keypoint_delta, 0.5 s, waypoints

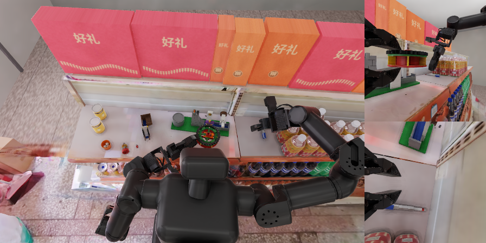R 421 1023 587, -14 94 32, 98 10 14, 32. L 81 964 491, 86 -1 51, 1 100 1, 42. Camera 1088, 1 85 53, 100 -1 0

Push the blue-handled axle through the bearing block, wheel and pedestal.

R546513482531514487542504465 L499499501500490499501513499
